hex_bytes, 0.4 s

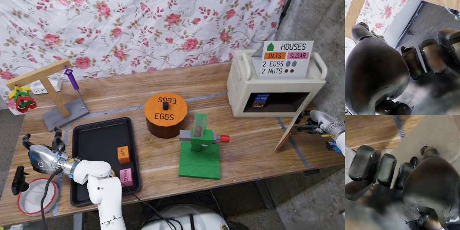R 511 748 517, -45 84 32, -56 1 -83, 15, tips 3 -159 236, 4 -183 238, 9 -149 145, 31 -153 139, 49 -153 126. L -469 687 433, -35 27 90, -93 0 -36, 82, tips -42 127 229, -44 223 226, -17 158 128, 3 162 122, 21 171 111. Camera 885, 0 80 61, 100 0 0

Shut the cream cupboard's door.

5296EF9F7A1265EAAED888008008008008008008008008008008008008008008008008008008008008001F2800800800800800800800800800800800800800800800
